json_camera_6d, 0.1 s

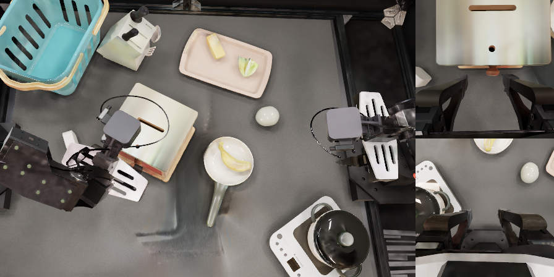R 250 23 652, -30 29 91, -7 -96 28, 37. L -169 52 682, 9 -8 99, 89 45 -4, 46. Camera 781, 10 -30 -95
{"right": {"position": [0.250, 0.023, 0.652], "rotation": [-0.950, -0.018, -0.312, -0.072, -0.958, 0.277], "gripper": 0.037}, "left": {"position": [-0.169, 0.052, 0.682], "rotation": [0.444, -0.889, -0.115, 0.891, 0.451, -0.044], "gripper": 0.046}}

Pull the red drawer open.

{"right": {"position": [0.245, 0.013, 0.647], "rotation": [-0.952, -0.031, -0.303, -0.061, -0.955, 0.290], "gripper": 0.038}, "left": {"position": [-0.163, 0.054, 0.688], "rotation": [0.441, -0.888, -0.132, 0.892, 0.450, -0.049], "gripper": 0.046}}
